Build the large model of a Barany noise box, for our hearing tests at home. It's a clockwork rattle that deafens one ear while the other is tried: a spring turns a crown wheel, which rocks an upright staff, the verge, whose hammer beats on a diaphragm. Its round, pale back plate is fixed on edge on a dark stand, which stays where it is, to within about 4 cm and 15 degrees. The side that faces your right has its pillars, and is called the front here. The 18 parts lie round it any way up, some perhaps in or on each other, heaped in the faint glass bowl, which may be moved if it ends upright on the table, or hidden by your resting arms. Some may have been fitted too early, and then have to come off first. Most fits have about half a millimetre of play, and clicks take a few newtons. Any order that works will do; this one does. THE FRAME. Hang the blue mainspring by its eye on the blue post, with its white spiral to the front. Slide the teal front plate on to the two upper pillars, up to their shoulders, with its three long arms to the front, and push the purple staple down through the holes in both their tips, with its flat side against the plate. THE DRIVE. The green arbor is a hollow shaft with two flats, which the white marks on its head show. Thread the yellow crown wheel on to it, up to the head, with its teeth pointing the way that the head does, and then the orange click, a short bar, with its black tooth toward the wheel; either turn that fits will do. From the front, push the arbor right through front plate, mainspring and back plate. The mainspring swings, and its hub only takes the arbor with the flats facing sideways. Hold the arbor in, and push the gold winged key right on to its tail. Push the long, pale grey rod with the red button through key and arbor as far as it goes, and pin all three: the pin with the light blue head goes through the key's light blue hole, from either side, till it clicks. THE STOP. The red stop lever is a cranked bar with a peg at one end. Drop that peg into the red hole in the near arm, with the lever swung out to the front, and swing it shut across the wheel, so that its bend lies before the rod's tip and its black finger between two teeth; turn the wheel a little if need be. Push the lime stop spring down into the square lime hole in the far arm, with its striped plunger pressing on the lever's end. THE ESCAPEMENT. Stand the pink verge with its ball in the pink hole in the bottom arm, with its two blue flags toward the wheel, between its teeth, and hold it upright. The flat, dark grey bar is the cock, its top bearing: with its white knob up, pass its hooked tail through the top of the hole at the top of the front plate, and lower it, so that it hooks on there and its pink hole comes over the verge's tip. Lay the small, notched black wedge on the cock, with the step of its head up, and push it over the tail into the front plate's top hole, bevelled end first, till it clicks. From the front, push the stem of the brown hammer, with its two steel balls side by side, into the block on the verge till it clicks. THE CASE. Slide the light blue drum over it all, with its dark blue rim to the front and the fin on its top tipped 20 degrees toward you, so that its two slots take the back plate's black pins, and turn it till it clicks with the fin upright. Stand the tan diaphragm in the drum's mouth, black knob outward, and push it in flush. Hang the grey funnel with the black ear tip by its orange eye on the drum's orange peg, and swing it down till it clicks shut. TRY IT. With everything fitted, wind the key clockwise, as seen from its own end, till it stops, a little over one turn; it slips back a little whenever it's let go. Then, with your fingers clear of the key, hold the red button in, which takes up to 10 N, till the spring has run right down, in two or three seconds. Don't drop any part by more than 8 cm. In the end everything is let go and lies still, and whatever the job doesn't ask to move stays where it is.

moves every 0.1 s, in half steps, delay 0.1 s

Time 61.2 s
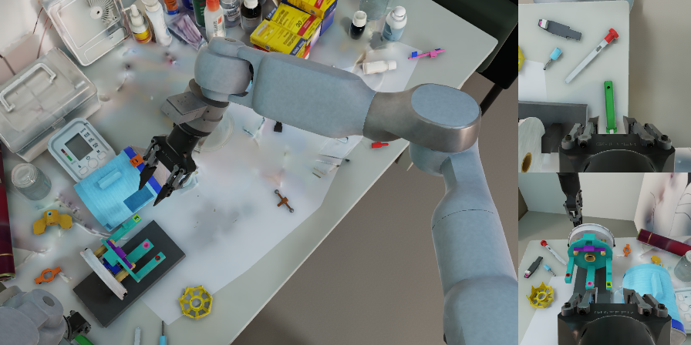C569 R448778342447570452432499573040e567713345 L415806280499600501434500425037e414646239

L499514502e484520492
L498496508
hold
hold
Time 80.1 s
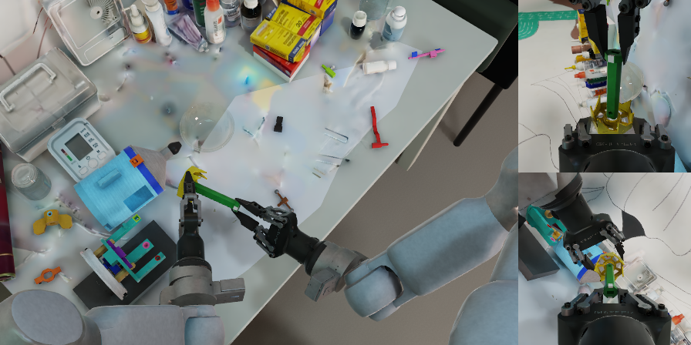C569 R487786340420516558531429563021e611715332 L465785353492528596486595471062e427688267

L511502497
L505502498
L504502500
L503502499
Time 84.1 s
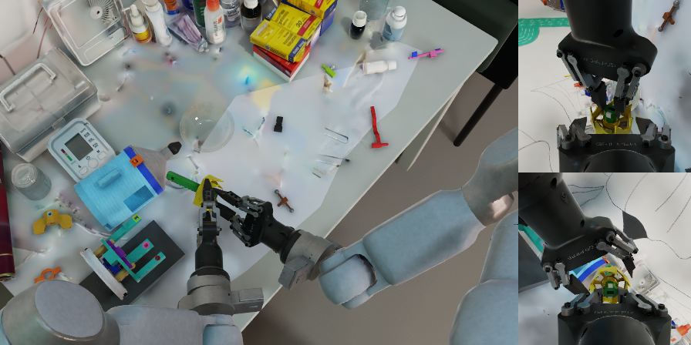C569 R477785346420516558531429563022e603718334 L474785349495530595488595470077e433687271

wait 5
L502496483
L503490468
L509486444
L509482430
L497478413492488480500
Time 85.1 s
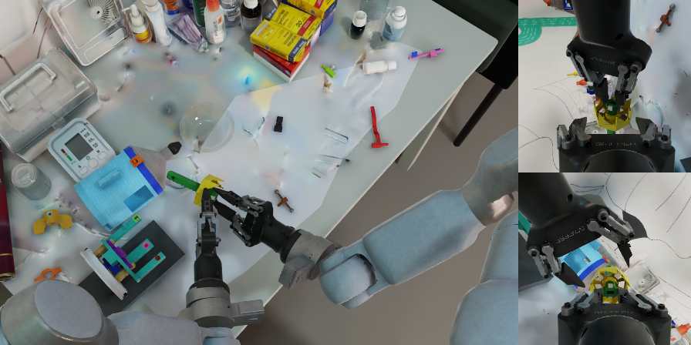C569 R477786346420516558531429563022e604718334 L474782339494529596488595471077e430685269

L483474406487476460500
L469472403487470451500
L460476403489470452500e409494415
L444484408490470454500e411486405
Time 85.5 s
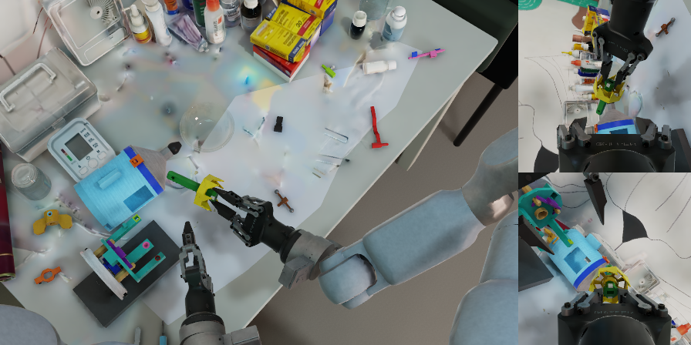C569 R477786346420516558531429563022e604718334 L466778321485540590523590464077e417682257

L435490413490472454500
L427496422492472458500
L420502423493470461500
L416508432495470461500
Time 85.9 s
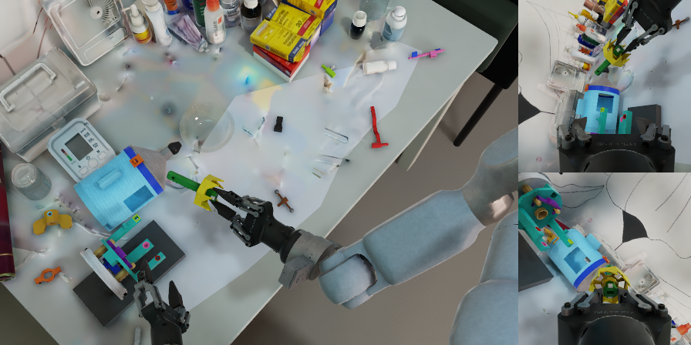C569 R477786346420516558531429563022e603718334 L451777305481550584557575468077e401677234

L410512438494470463500e446478342
L406518447496468464500e458490335
L401522452500466464500
L399530464502464465500
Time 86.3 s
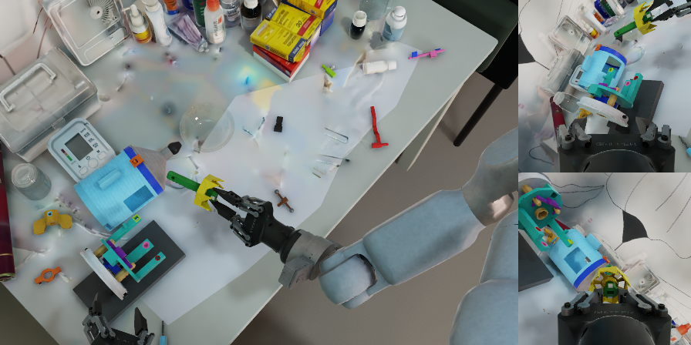C569 R477786346420516558531429563022e603718334 L436780294478558579579558479077e393674209

L391536471503460468500
L393544490505458469500
L394554497507456468500e500540448
L404560521510454471500e496554494
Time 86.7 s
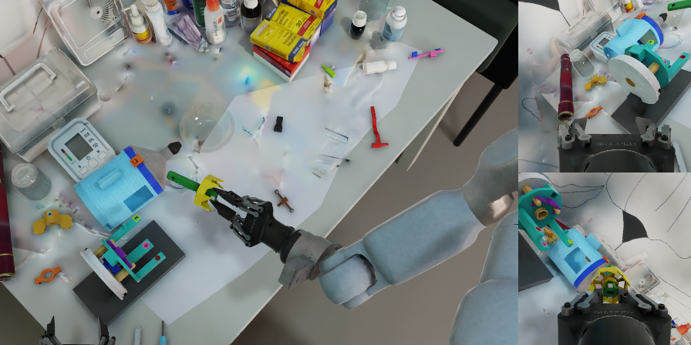C569 R477786345420516558531429563022e603718334 L414789290472562573594532509077e392678192

L410570531511450474500
L435572557513454480500
L447576565514456482500
L464568571512470490500
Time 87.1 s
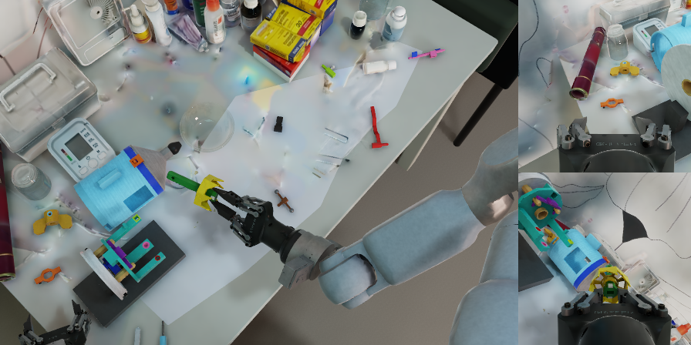C569 R477786345420516558531429563022e603718334 L402804300459563567590513543077e392689199

L467560564506480496500
L479534536503490499500e508540529
L488510514e503520499
L495504497
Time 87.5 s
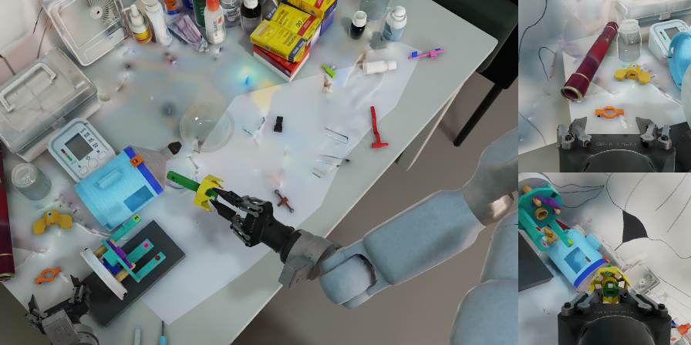C569 R477786345420516558531429563022e603718334 L398812308455561565586510550077e393697210

hold
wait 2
L490510511
L484518519
L485520524
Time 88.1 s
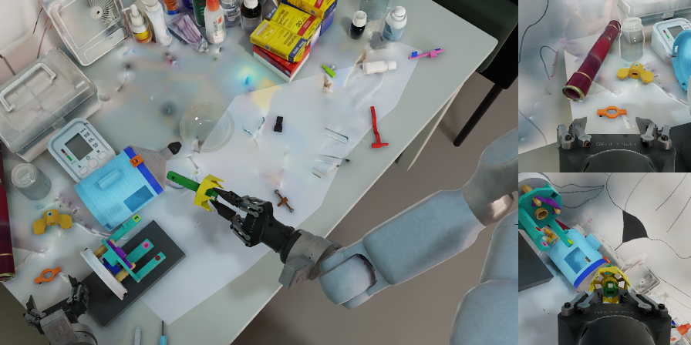C569 R477786345420516558531429563022e603718334 L396813310455561565586510551077e393699210

L492514516502500501500
L494512512
L496512512
L495510513
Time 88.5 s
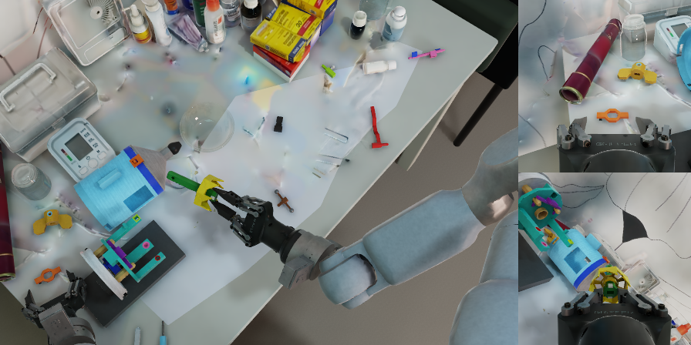C569 R477786345420516558531429563022e603718334 L394816312454561565586510551077e394701213

L495508513
L498506508
L498506508
L497510510
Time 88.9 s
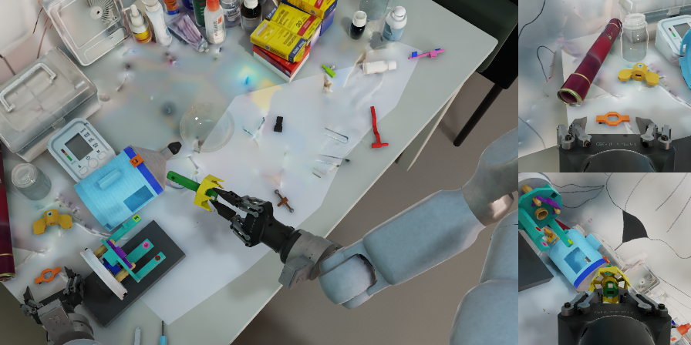C569 R477786345420516558531429563022e603718334 L393817314454560565585510551077e395702214

L497506510
L500502504501500498460
L504502502501500498460
L504502502500500500460
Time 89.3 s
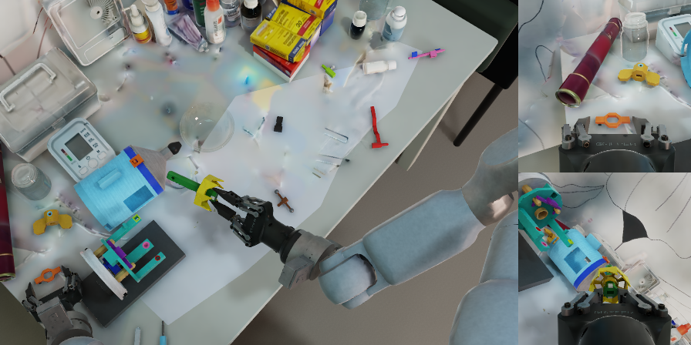C569 R477786345420516558531429563022e603718334 L393818315454560565586509551060e395702215

L502502501500500500460
L503502499500500500460
L503502499500500500460
hold
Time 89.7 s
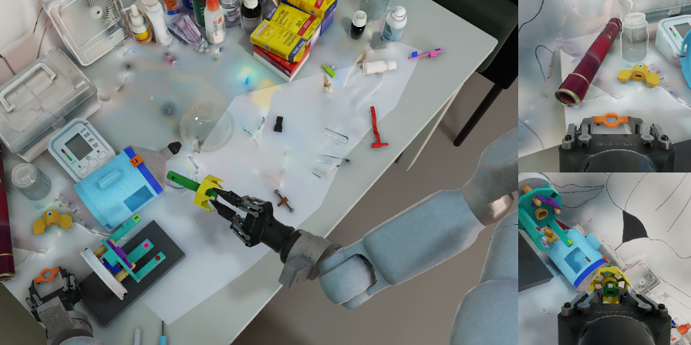C569 R477786345420516558531429563022e604718334 L393818315454560565585509551054e395702215

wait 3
R502494496504494502490 L502492501
R502488492505488503490 L500484500
R505490496508486502490 L500468500
R504486497508486502490 L496456500
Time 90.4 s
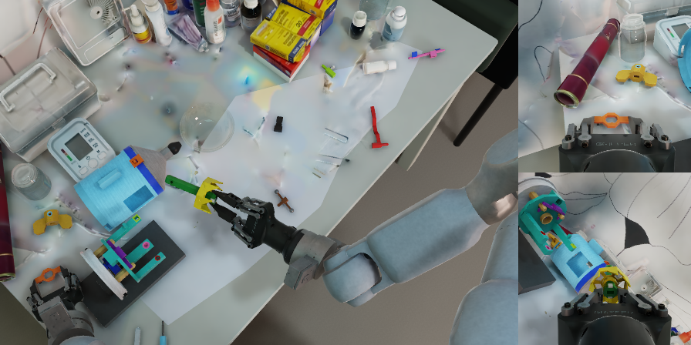C569 R477784343416513552528427563022e605716334 L393816315455561565586510551054e394700212

R505488498508486502490 L506424505501496480490
R503486499509486505490 L514398507502490461490
R504488497509488505490 L527374527507488452490e487454410
R504490497508488502490 L548382533507490447490e495472426
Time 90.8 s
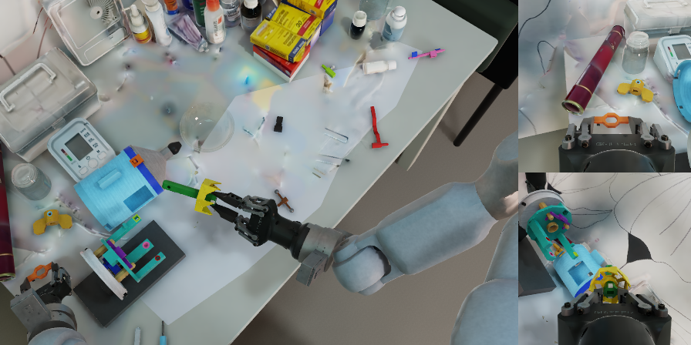C569 R477781342411507544524425561022e608713334 L396800315466571562582490556054e392692203

R505488496508486502490 L559390539507492447490
R504486497508486502490 L563392543508492450490
R504488497508486502490 L572404544508492450490
R504486497510486503490 L575410543508492450490
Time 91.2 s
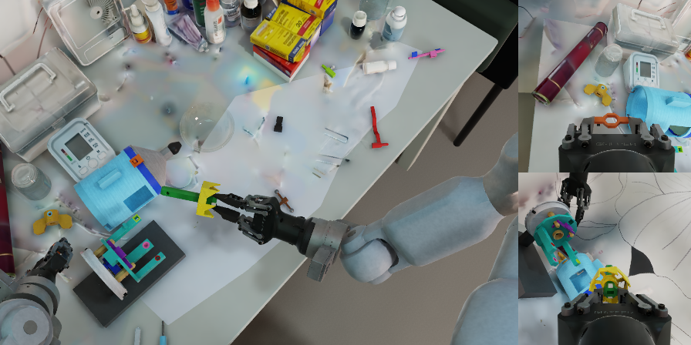C569 R477779340407504536519422560022e609711334 L408782321488577562570462560054e391688195

R505488498510488503490 L578422544510492449490e501518494
R504488497508488502490 L579426547513492448490e501534494
R502488496507488504490 L590448539515490445490
R503486499508488506490e510498494 L594458541517488444490
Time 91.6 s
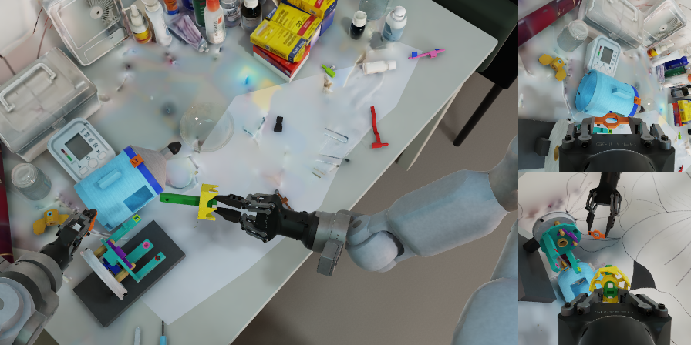C569 R478776338403500525515419557022e611709334 L429766331517570569542431559053e392694194

R504488497509488505490e510500494 L596490531519486445490
R504490500509488505490 L599512526523486447490e518604482
R504488497508486506490 L580520510514492469490
R502486501508488506490 L558510505505498491490
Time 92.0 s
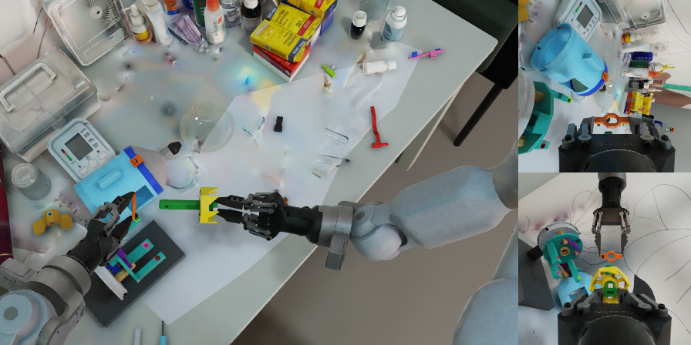C569 R478774337401495515513417554022e612708333 L448769335532554578511416553053e394705193

R501492503505494503490 L529486510
R500496504 L512492504e505518498
L499494502e505516494
L499494502
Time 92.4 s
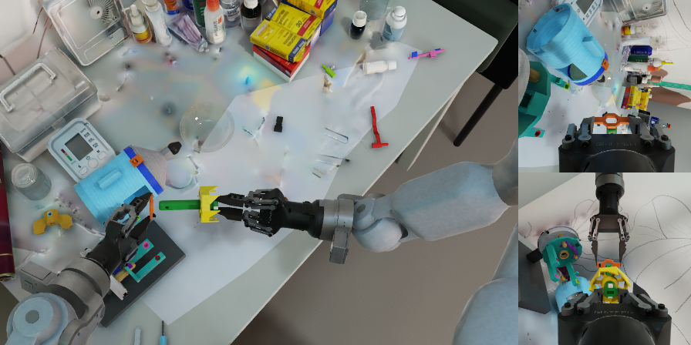C569 R478773337401493512512416552022e612708334 L451768336532552579511415552053e395709193

L499494502
L499496502
L500496500
hold
hold
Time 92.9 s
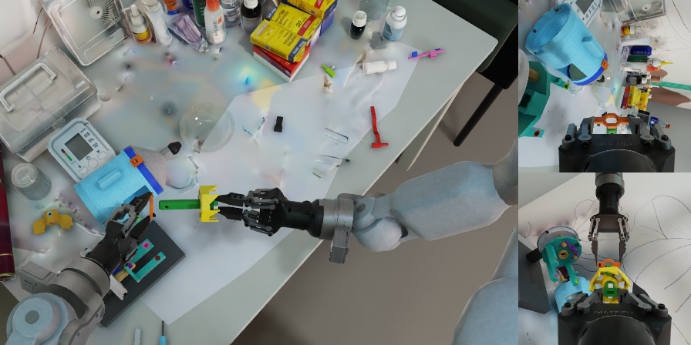C569 R478773337401493512512416552022e612708334 L451767336532552579511415551053e395710193

hold
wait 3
L506502501
L511504501498498499490
L515504501
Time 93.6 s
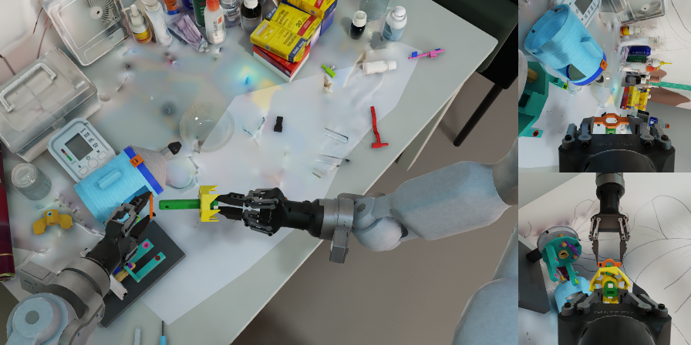C569 R478773337401493512512416552022e612708334 L451767336531552579511415551053e395711193

L518502500e512534499
L515502501e513540496
L514500503
L512498504
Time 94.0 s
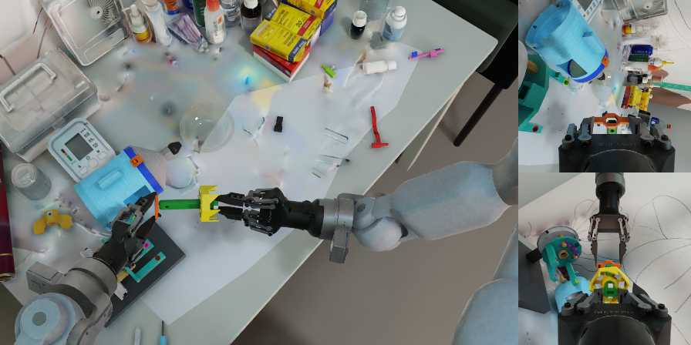C569 R478773337401493512512416552022e612708334 L454768337531552579511415552053e397715193

L511502501
L509502500e510524498
L507502499e508524497
L504500500
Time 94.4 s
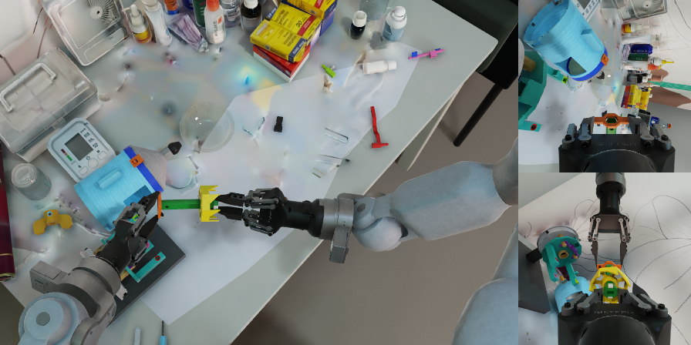C569 R478773337401493512512416552022e612708334 L455768337531552579511415552053e397717193

hold
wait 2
L514502503
L525504504
L535504502
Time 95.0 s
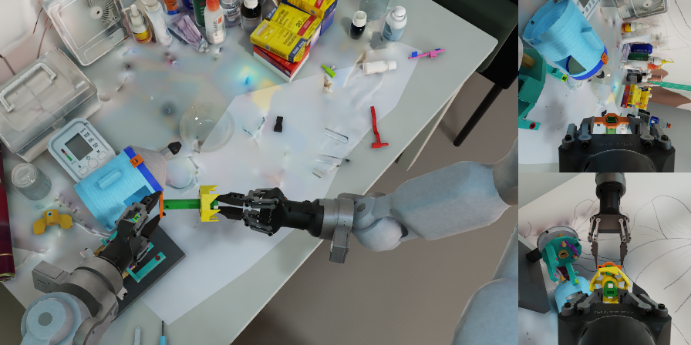C569 R478773337401493512512416552022e612708334 L457768337531552579511415552053e399720193

L533506501e518538505
L533506501e521546504
L532504503
L528502503
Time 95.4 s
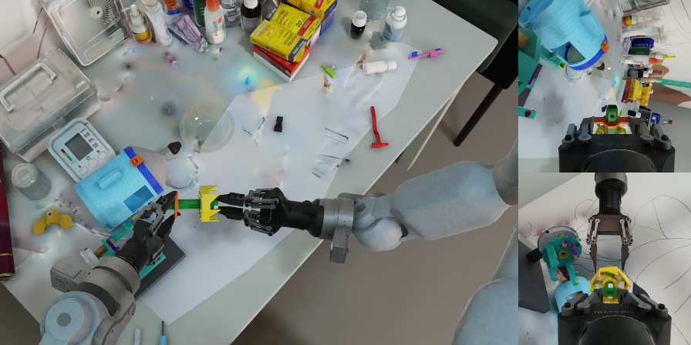C569 R478773337401493512512416552022e612708334 L463769338531552579511415552053e401725194

L524502501
L522504500e517530502
L515502501e519534498
L513500500
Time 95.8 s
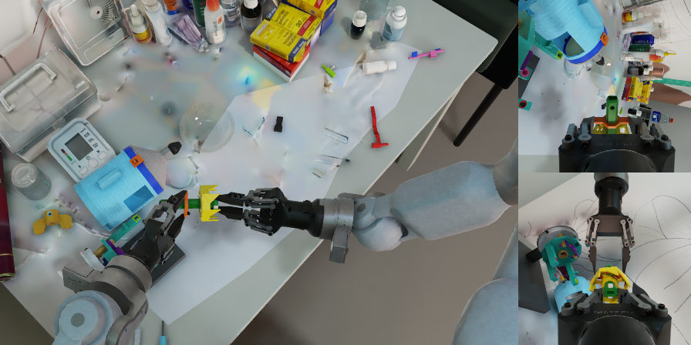C569 R478773337401493512512416552022e612708334 L467770338532552579511415552053e403729196

L511500501
L517502502
L520502501e516524504
L513502500e516526499
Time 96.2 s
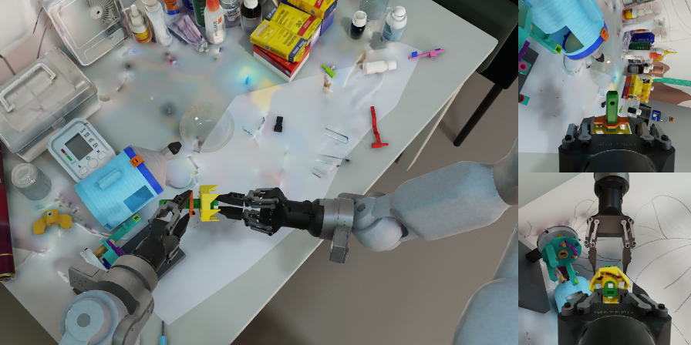C569 R478773337401493512512416552022e612708334 L469770338531552579511415552053e405732196

L504500500
hold
hold
hold
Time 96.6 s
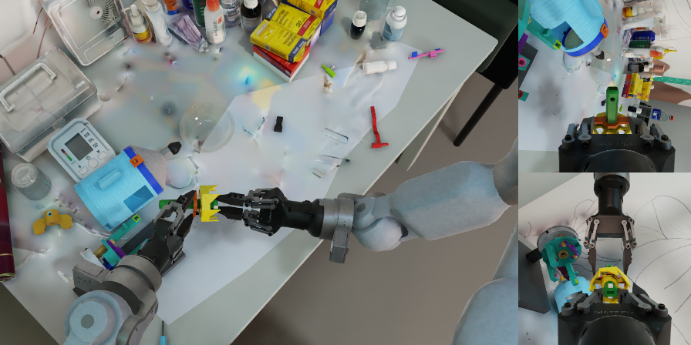C569 R478773337401493512512416552022e612708334 L470770338532552579511415552053e406734196

L500500500500500500515
L500500500500500500515
L500500500500500500513
L500500500500500500505
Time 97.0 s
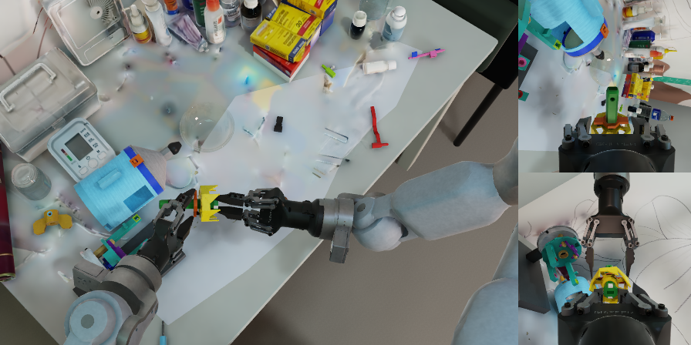C569 R478773337401493512512416552022e612708334 L470770338532552579511415552067e406734196

hold
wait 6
R492510503510492498490 L494492486
R485518503517484497490 L489482474
R480522512520482497490 L471470465499502506500
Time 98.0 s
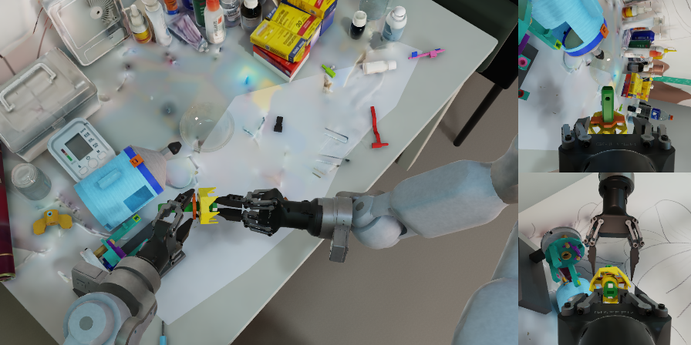C569 R477774336401493508510414549022e610708334 L469769337532552579510415552068e406733194

R479524514520480497490 L460464464500506513500e490480461
R478524513521480499490 L429472490502510528505e489480486
R478526516520482501490 L408492514501514538505
R478526516520482501490 L387510523500514540508
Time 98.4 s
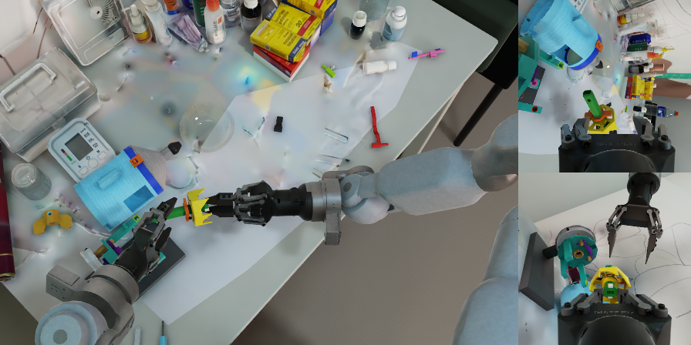C569 R473780338401494490502407536022e602711338 L457764333528557577530419550071e403728190

R477526518520480501490 L383524519498512539506
R476524517521480504490 L385540513497510537508
R475524514521480504490 L389542511499510533505e495492506
R476524512519482503490 L391550507497510532507e496494503
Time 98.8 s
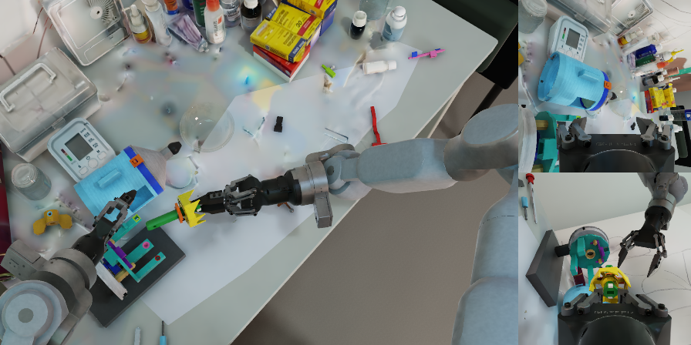C569 R468785339404495474499403523022e592714340 L436770336519564574556430545080e400723193

R475520514518482505490 L394550506498510530505
R478518509518482505490 L399554505498510530507
R477520506518482505490 L401560501497510532505
R478516500516484504490 L404566498499512533507
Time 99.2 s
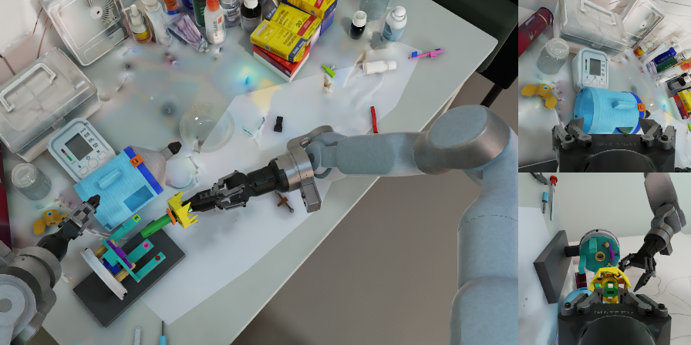C569 R464789340409495460500401511022e581718342 L415780337510568573574446540087e399722194

R477512497514486503490 L410568497499512533505e491480509
R481508493512486504490 L414578488497512537508e491478509
R481506493510488503490 L413578485497514541506
R482506491506494501490 L437584474496516547507
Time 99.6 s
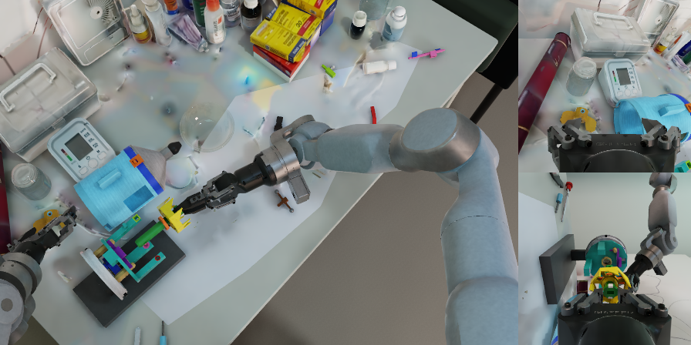C569 R460791338413497451502400503022e574720342 L401792337500569572588466532094e398720195

R483502489 L456586471499518551500
R484502487 L497576483499516538500
R483500485e485496503 L512568495496512525500
R488498492e487494503 L511534505498506513500
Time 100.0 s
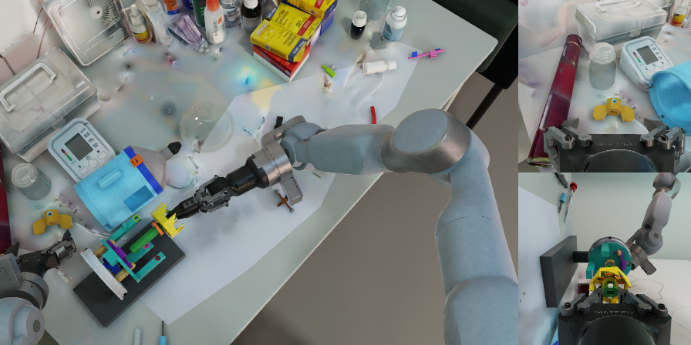C569 R457792336413498450502400501022e571721342 L394808333487568572598496522100e399721195

R496500495 L499514497
L493502496
L495502497
L495502497
